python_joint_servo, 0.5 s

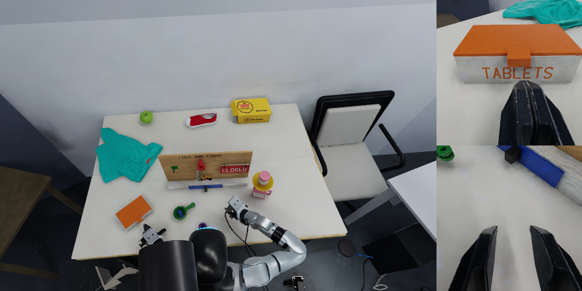R joints -37 -66 40 -26 67 32 -5, 302 -84 65, 58 57 -58, 71 -71 0, 29. L joints 11 35 -17 -16 -32 -13 61, 240 300 38, 77 61 -17, 62 -78 2, 0. Camera -82 -23 1177, 55 -2 -84, -5 -100 -1
right.servo_j([-0.654, -1.150, 0.697, -0.462, 1.172, 0.560, -0.087])
right.gripper.move(0.029)
left.servo_j([0.194, 0.614, -0.304, -0.276, -0.567, -0.224, 1.061])
left.gripper.move(0.000)

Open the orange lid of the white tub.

right.gripper.move(0.030)
left.servo_j([0.211, 0.616, -0.303, -0.268, -0.566, -0.229, 1.057])
